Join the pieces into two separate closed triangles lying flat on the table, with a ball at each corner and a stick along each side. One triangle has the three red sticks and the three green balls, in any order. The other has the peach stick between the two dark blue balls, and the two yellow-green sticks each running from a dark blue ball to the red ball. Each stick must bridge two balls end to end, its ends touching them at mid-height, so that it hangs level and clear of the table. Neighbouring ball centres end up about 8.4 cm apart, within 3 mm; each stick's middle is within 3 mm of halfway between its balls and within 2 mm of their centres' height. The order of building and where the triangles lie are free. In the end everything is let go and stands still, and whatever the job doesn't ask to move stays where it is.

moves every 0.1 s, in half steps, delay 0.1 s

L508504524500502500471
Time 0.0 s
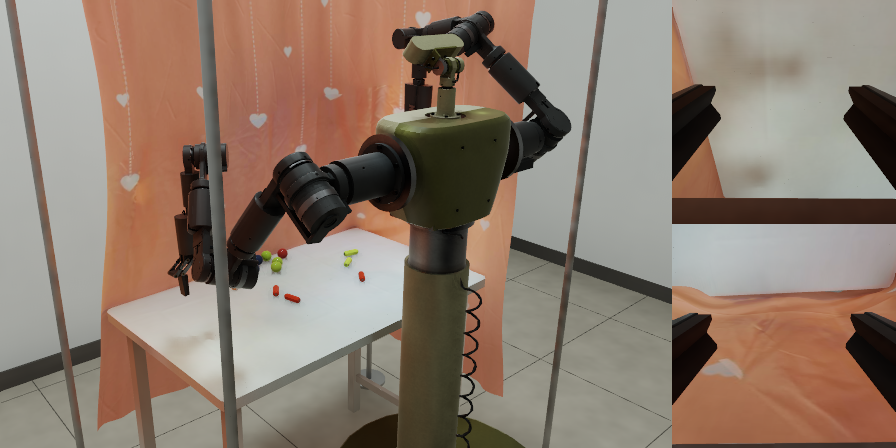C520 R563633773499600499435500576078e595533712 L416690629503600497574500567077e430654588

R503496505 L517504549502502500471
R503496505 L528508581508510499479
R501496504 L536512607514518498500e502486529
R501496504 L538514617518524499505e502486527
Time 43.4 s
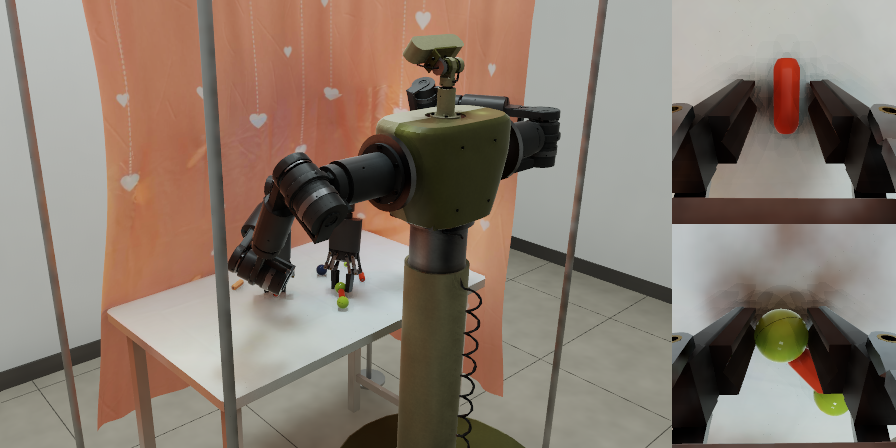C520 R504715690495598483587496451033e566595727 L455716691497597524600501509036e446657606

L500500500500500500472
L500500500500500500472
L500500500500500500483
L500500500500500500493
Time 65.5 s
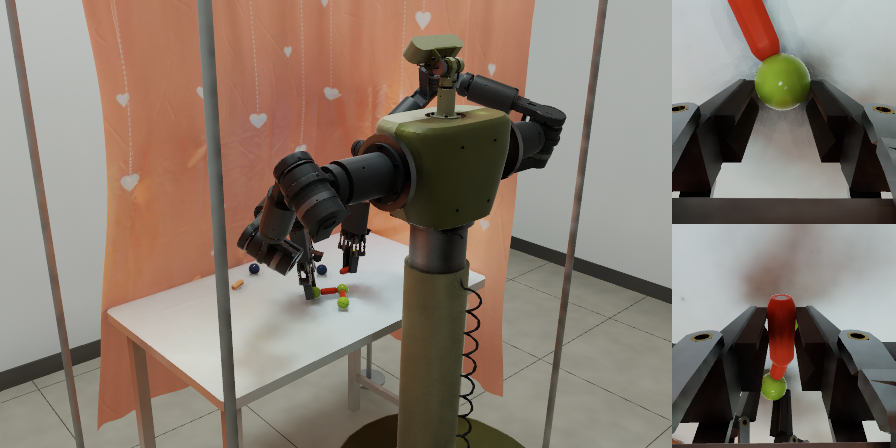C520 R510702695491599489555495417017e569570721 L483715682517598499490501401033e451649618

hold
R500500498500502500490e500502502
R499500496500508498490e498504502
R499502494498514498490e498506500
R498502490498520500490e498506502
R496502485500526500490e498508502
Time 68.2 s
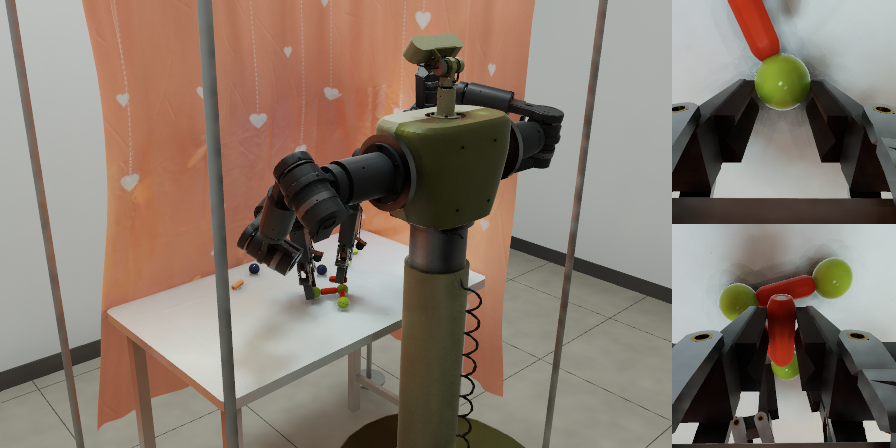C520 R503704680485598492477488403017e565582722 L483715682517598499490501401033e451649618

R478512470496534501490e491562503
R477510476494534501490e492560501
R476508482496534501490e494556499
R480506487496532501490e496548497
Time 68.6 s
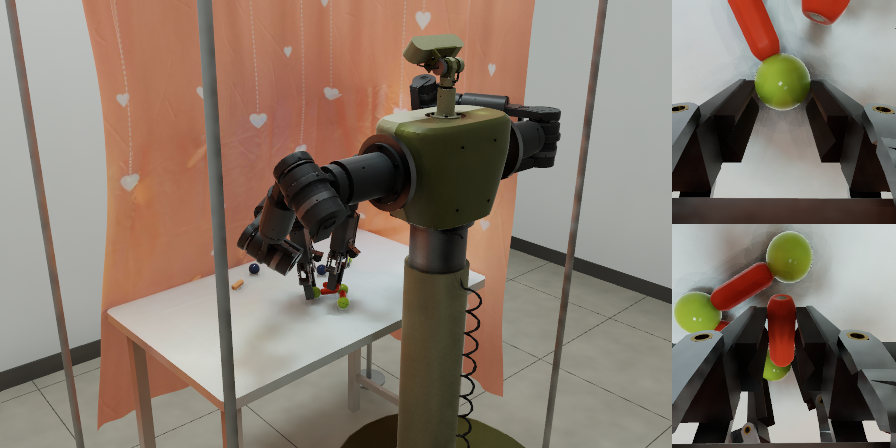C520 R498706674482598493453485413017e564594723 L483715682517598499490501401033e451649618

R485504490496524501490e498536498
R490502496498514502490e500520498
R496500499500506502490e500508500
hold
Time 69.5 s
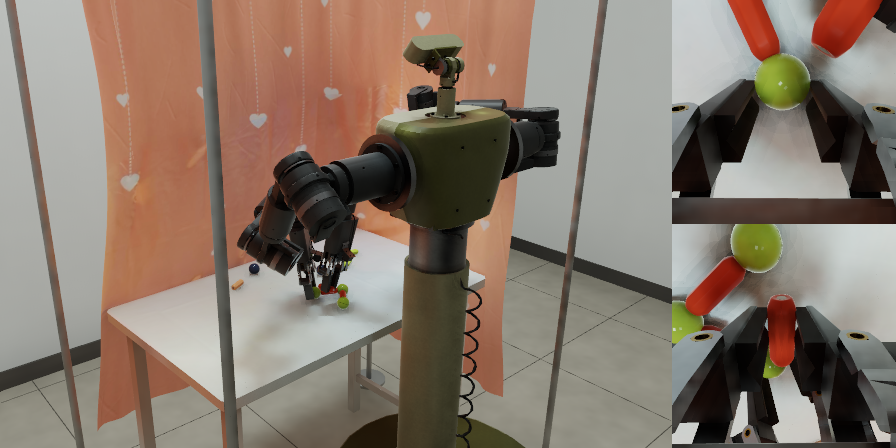C520 R495707672479598494440482422017e563602722 L483715682517598499490501401033e451649618

R507550509e502528500
R505524505e500514500
R500506500
R500500500
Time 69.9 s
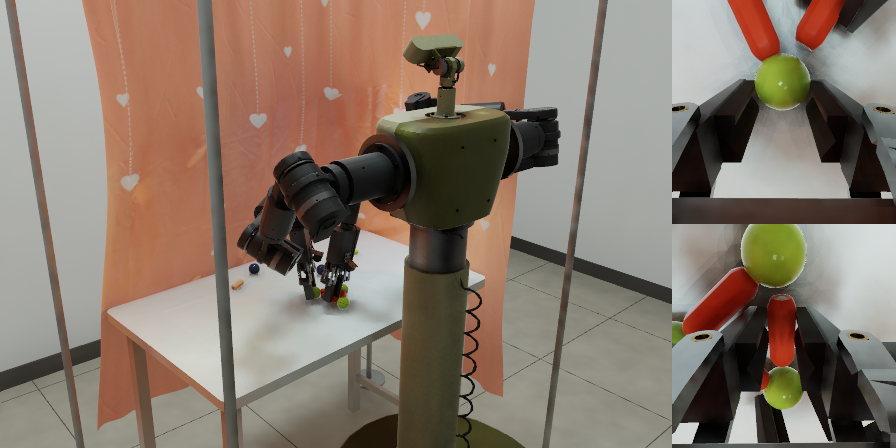C520 R496714673480598494440483422017e563606723 L483715682517598499490501401033e451649618

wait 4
Re498500498
R498498500e498498498
R498496500e498498498
Re500498500
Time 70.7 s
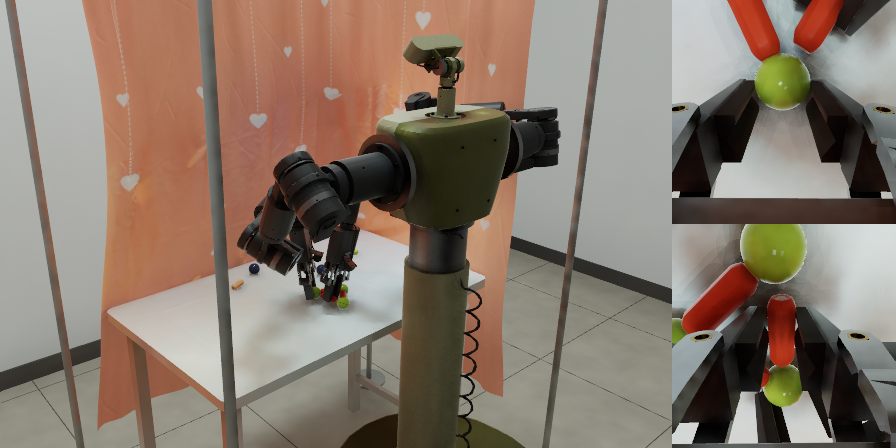C520 R496714674479598494440482422017e563606723 L483715682517598499490501401033e451649618

hold
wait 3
R495500505e500502498
R488500512e500506498
R486500512e500506498
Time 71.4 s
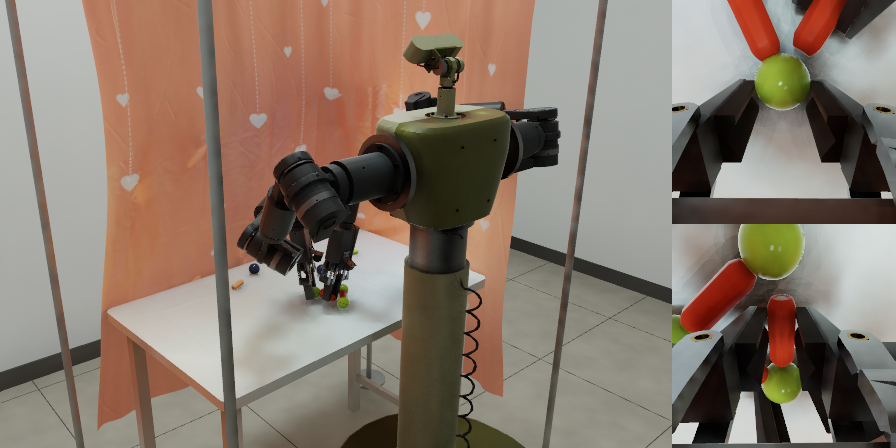C520 R495714674479598494440482422017e563606723 L482715682517599499490501401033e451649618

R493500505e498502498
hold
hold
hold
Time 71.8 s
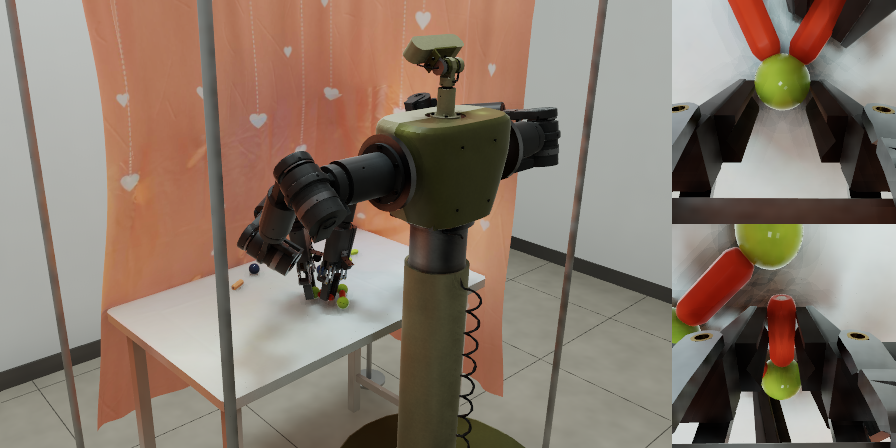C520 R494714675480598493439482423017e563607722 L482715682517599499490501401033e451649618

hold
R498500502500500500515
R498500502500500500515
R500500500500500500513
hold
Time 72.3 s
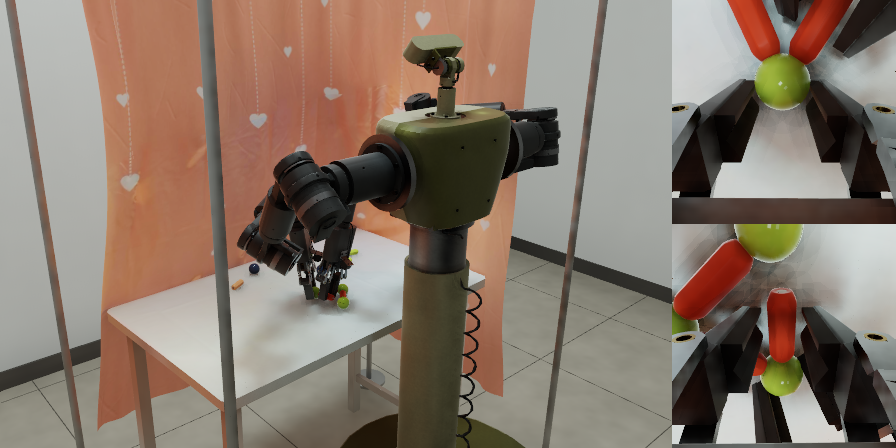C520 R494714675480598493439482423028e563606722 L483715682517598499490501401033e451649618

hold
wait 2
R504482503
R508466503
R506464503
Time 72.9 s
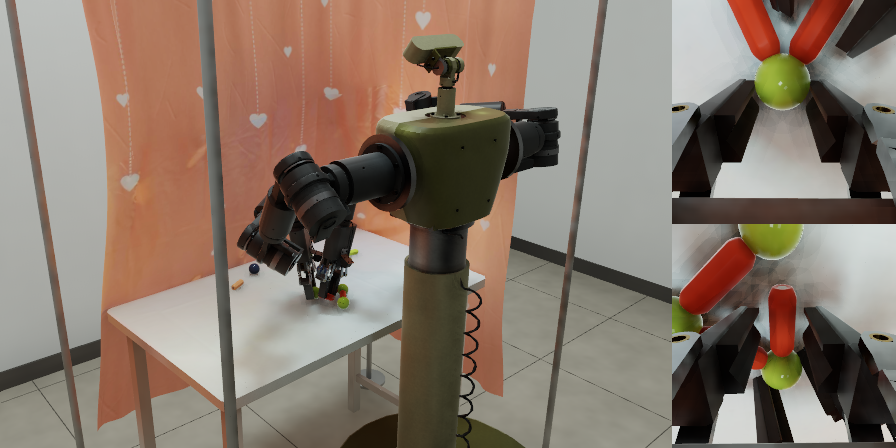C520 R494711675479598494440482422029e564605723 L483715682517598499490501401033e451649618

R506466503e508504513
R504482501e506514511
R500496500
hold
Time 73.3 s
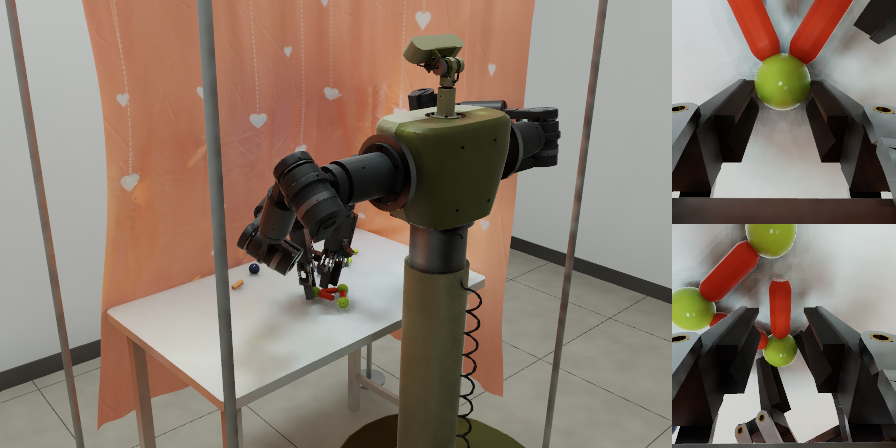C520 R495705676479598494440482422029e565604725 L483715682517598499490501401033e451649618

hold
R505498493498502498500e498490498
R520490475495508495500e497464495
R540486462489516492500e497438493
R553486462489520490500e498426490
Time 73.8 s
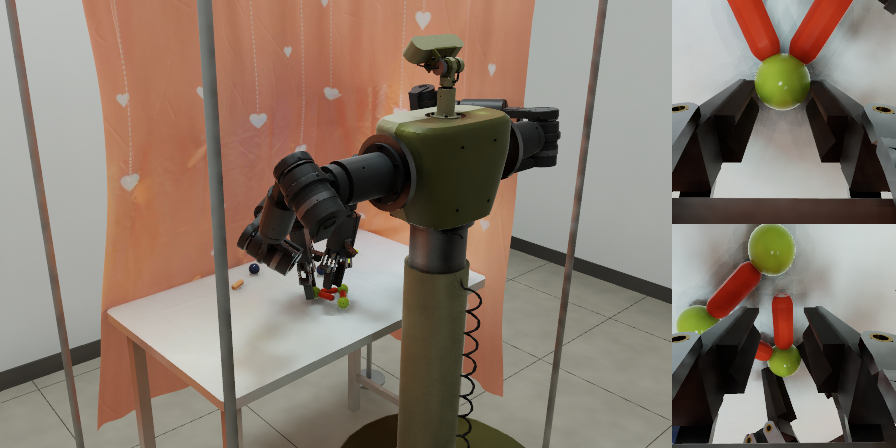C520 R498705673481598491435481426029e564599725 L483715682517598499490501401033e451649618

R551488473492520489500e498432486
R536494487495514491500e500454488
R512496500498506498500e501480494
hold
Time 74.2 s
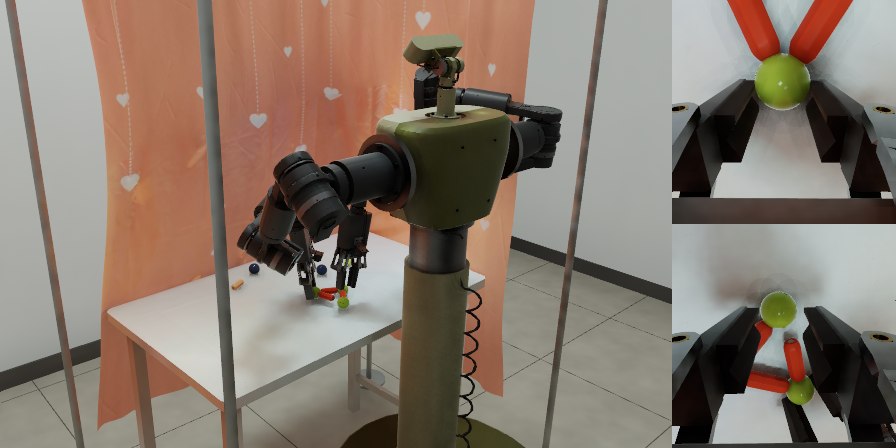C520 R507703668487598488425482436029e564588723 L483715682517598499490501401033e451649618

hold
hold
hold
R500500500500500500514
R500500500500500500514
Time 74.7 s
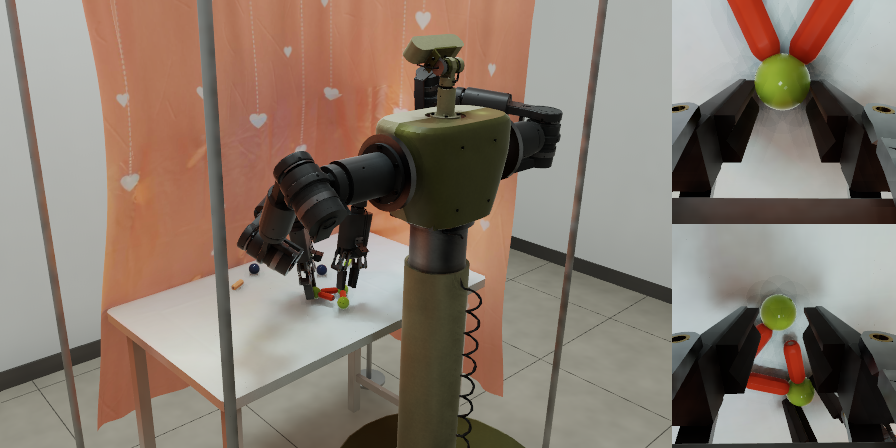C520 R507703667487598488425482436031e564587723 L483715682517598499490501401033e451649618

R500502500500500500510
hold
hold
hold
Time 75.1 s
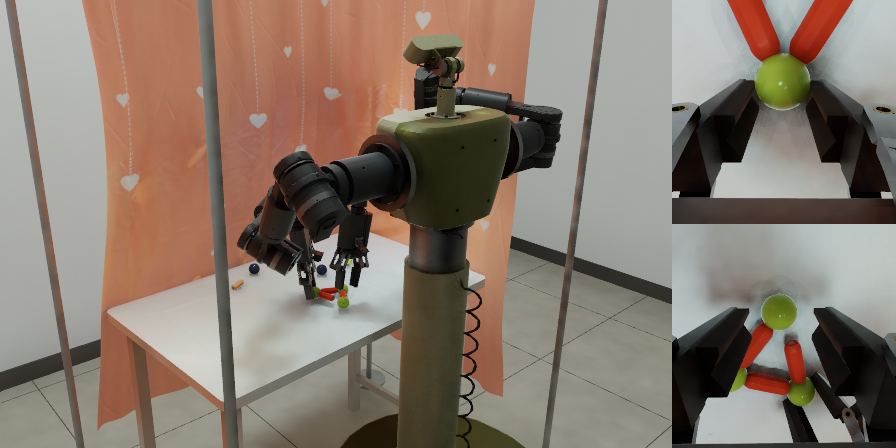C520 R507703668487598488425482436041e564588723 L483715682517598499490501401033e451649618

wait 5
R498514498e496518499
R497544493e493560503
R500568490e495592503
R502558490e498576500
R503528492e498536498
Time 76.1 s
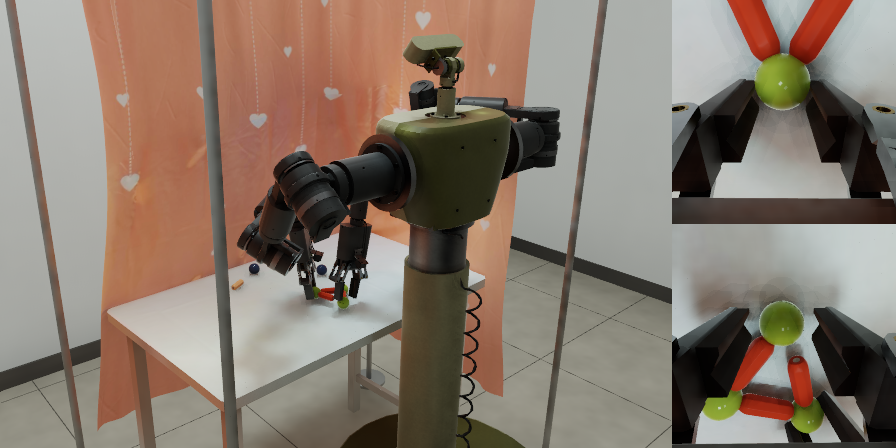C520 R507712666487598488425482436041e564598723 L483715682517598499490501401033e451649618

R500506498
hold
hold
hold
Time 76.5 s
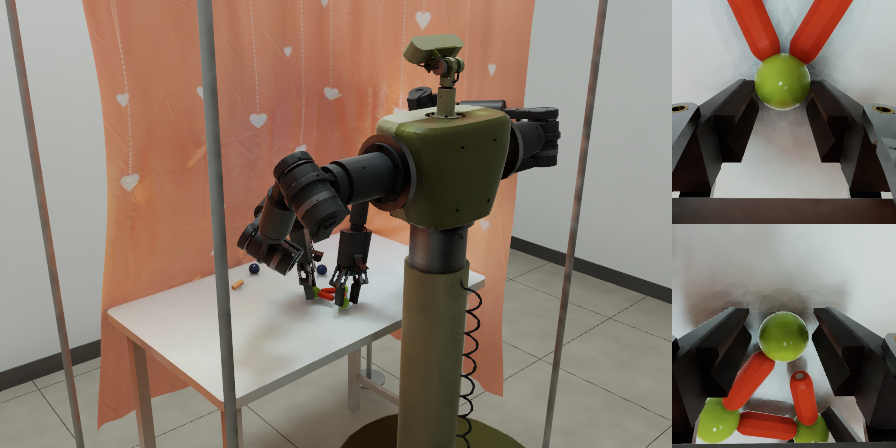C520 R507715666487598488425482436041e564602723 L483715682517598499490501401033e451649618

hold
R500500500500500500484
R500500500500500500484
R500500500500500500489
R500500500500500500493
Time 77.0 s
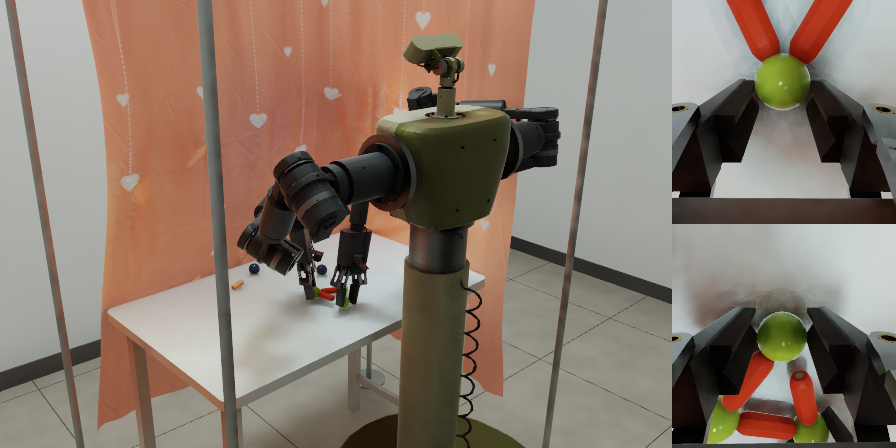C520 R507714666487598488425482436033e564602723 L483715682517598499490501401033e451649618

R500500500500500500493
R500500500500500500493
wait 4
R496496499500504500490e498502498
R488492500500510500490e499510496
R488490500500510500490e499512496
R496496499e498506498
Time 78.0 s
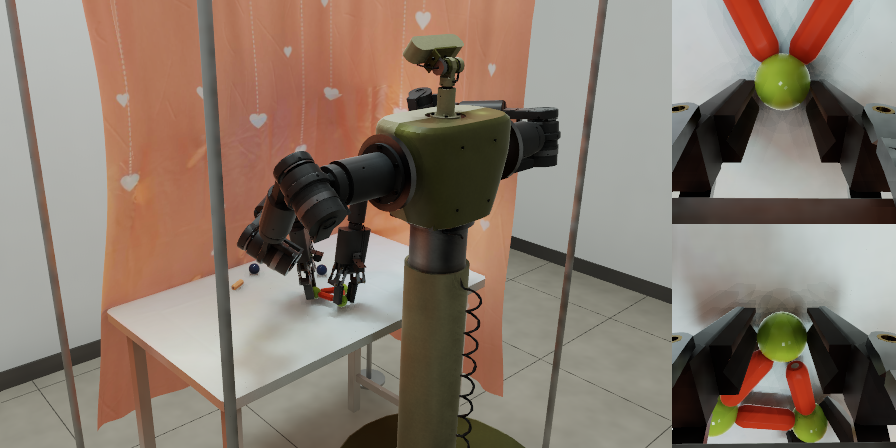C520 R505713666486598489422482439033e564603723 L483715682517598499490501401033e451649618

hold
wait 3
Re498502498
R500502500e498504498
R498502498e499506496
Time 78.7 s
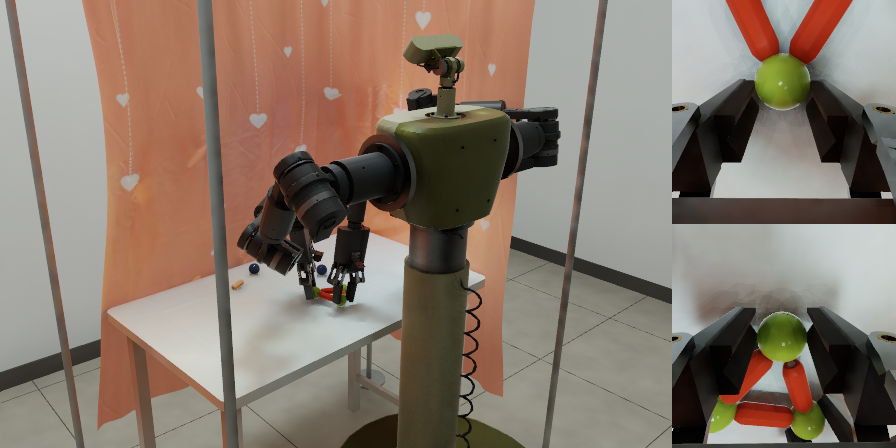C520 R505713666486598489422482440033e563604723 L483715682517598499490501401033e451649618

Re499504496
hold
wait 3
R493502503e498504498
R484502512e499512496
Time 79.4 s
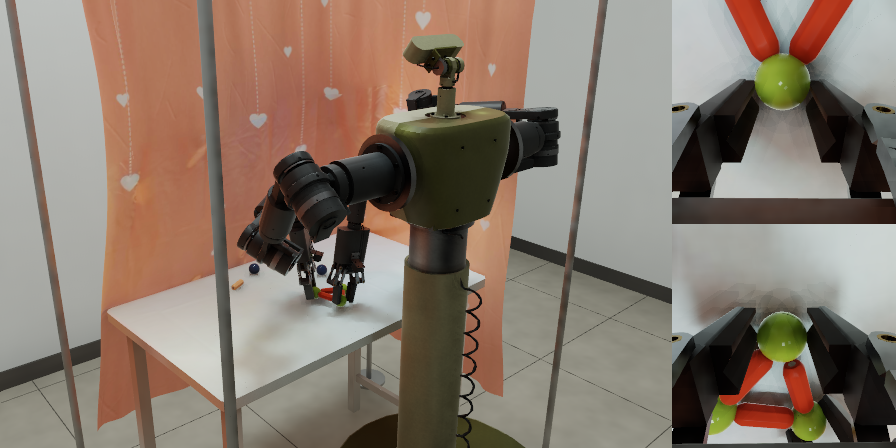C520 R505713666486598489421482441033e563604723 L483715682517598499490501401033e451649618

R482500511e501514496
R491500505e498508498
hold
hold
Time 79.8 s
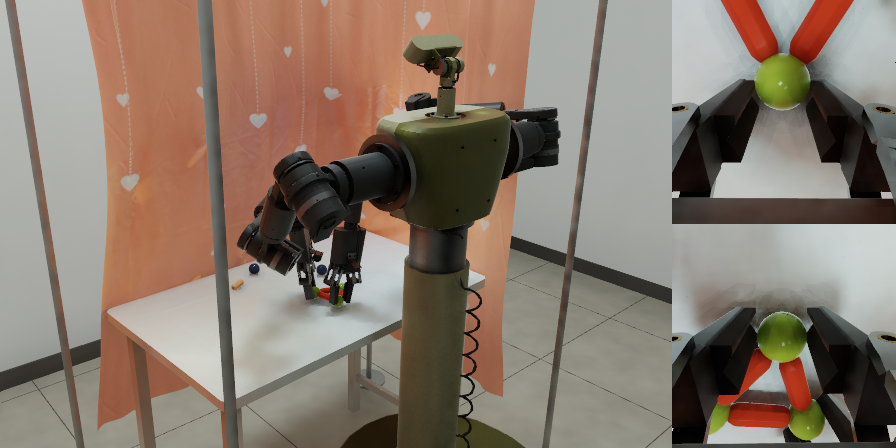C520 R503714667487598488421482441033e563607722 L482715682517599499490501401033e451649618

hold
hold
R500500500500500500514 L500500500500500500517
R500500500500500500511 L500500500500500500517
R500500500500500500509 L500500500500500500514
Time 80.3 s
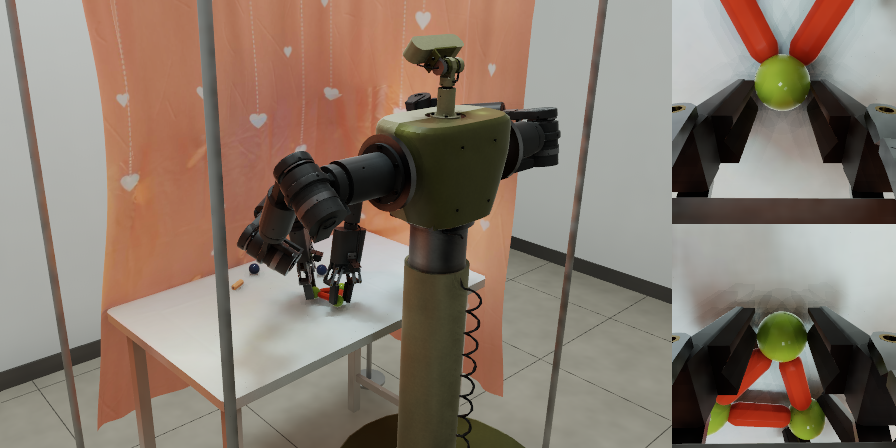C520 R503714667487598488421482441038e563607722 L482715682517599499490501401039e451649618

hold
hold
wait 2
L496476501500496502500
L491452503502492502500
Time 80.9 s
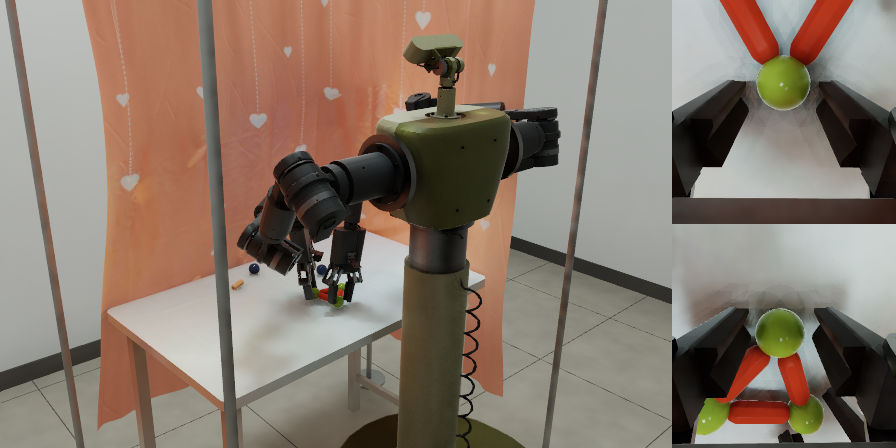C520 R503714667486598488421482441042e563607722 L482715682517599499491500400047e451649618

L478442535514464504500
Re506528503 L466440565523436508500
Re506536503 L464460577530426505500
L469480582533424499500
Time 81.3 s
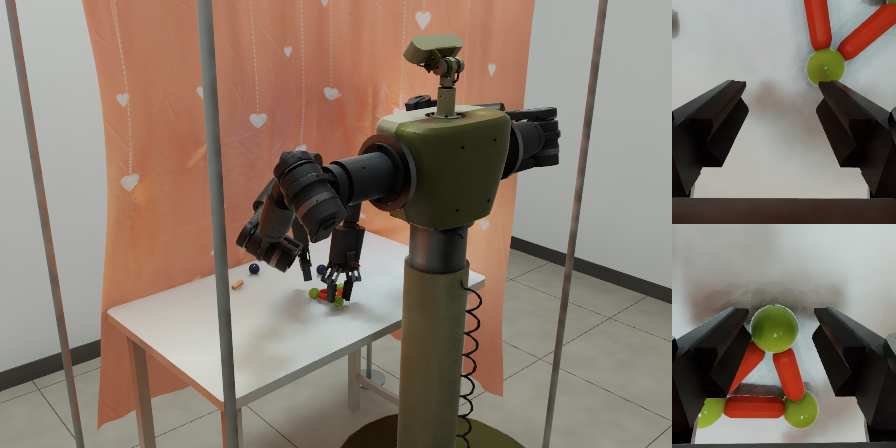C520 R502713667486598488421482441042e564609723 L478702692511598516525513404047e451649618

L470492578534426491500
L468494576538426488500
Re506534501 L472500575539428482500
Re506536501 L472504575540432478500e532550461
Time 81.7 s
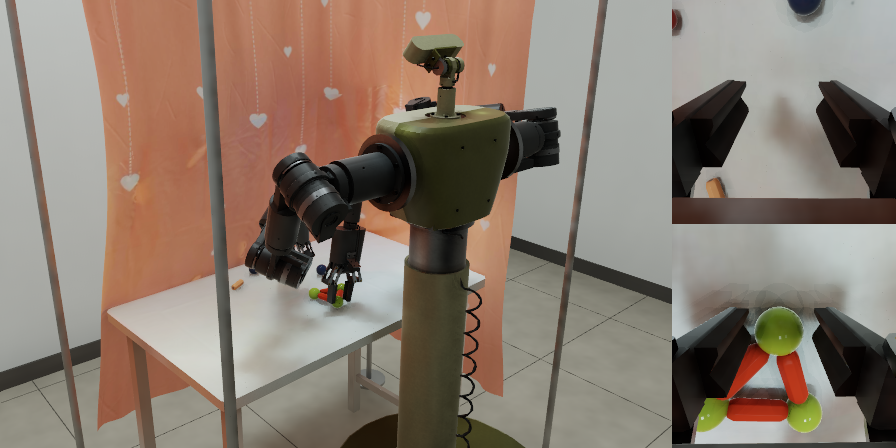C520 R502713667486598489421482441042e564610723 L471700709500589545574530441047e457659611

L474508577543434470500e533548455
L474510579546440467500
L471516583544446464500
Re504528499 L467520584542450464500
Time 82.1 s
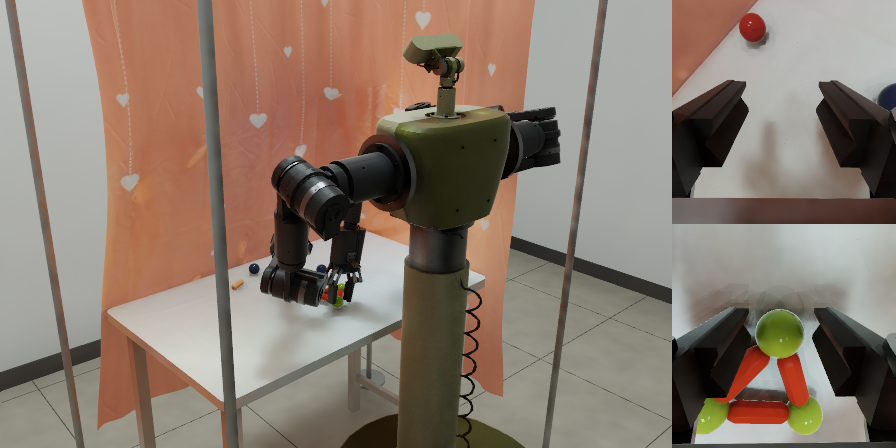C520 R502713667486598488421482441042e565614723 L464701727490570570598520494047e466669603

Re507530497 L474514575530468474500e508500501
L480512566519484485500e473484518
L482508548509494493500
L487508528
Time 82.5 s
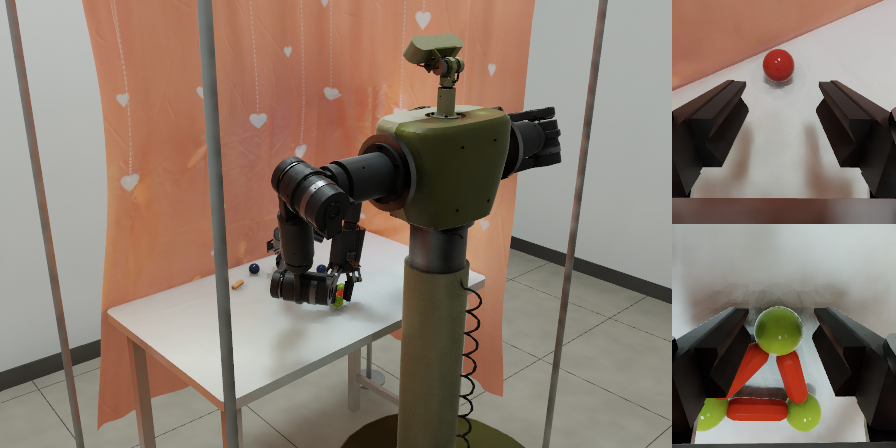C520 R502713667486598488421482441042e566616723 L459706741485558580598500518047e470670603

L496502516e478486511
Re503518496 Le479494503
Re503516496
hold
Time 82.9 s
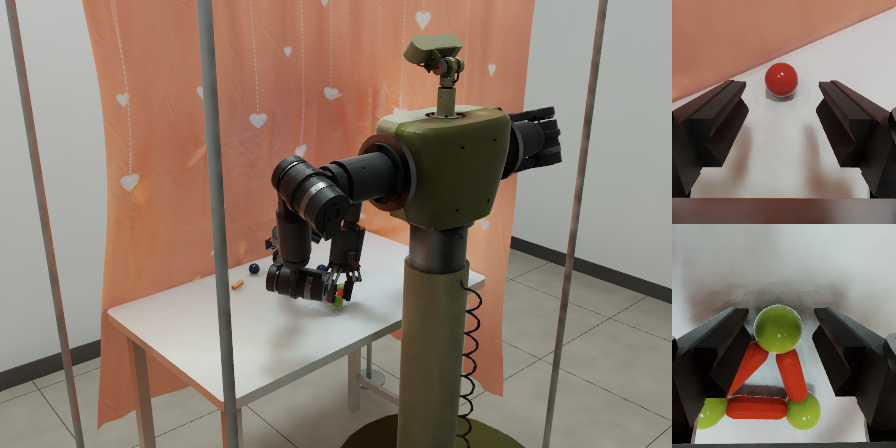C520 R502713667486598489421482441042e566618723 L458706745485557581598500518047e468668605

hold
hold
R498496500e498494500
R499484496500496500500e493466503
R501470492500492502500e489434504
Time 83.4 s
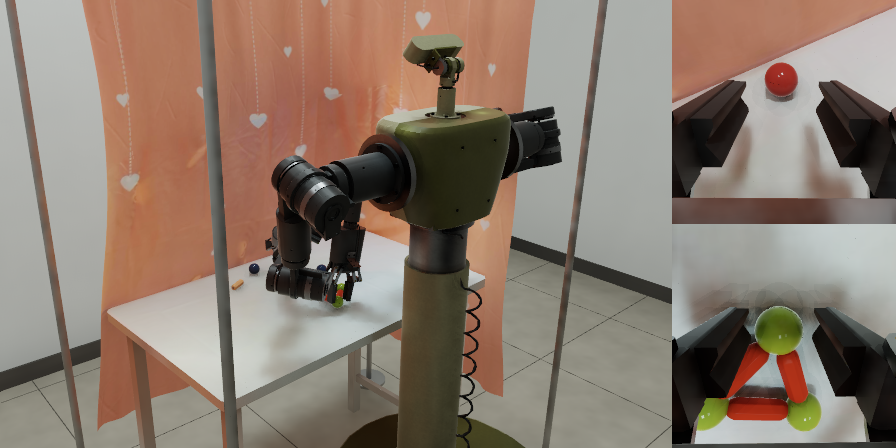C520 R502713667486598488422482441042e566616723 L458706745485557581598500518047e468668605

R505462495500494502500e491410507
R508458503e494394501
R514460514e499392496
R511462520502504498500e504400490
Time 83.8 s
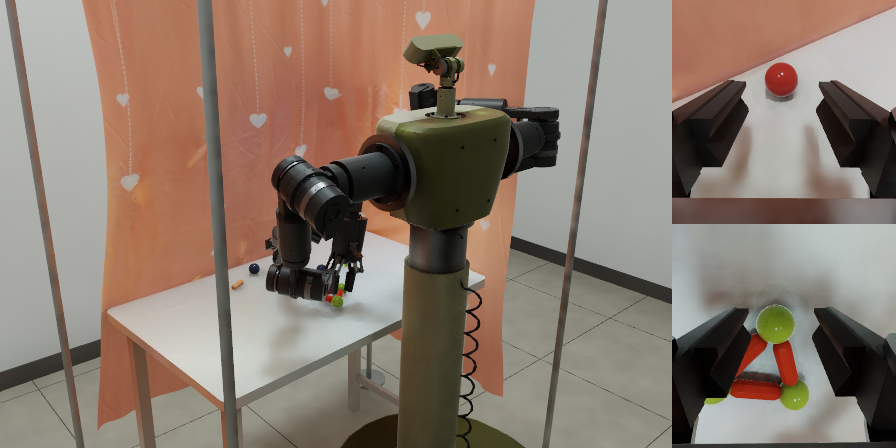C520 R504705667486598487424481438042e564598724 L458706745485557581598500518047e468668605

R509470522502508498500e504422486
R506482515e505452491
R501492508e503482496
hold
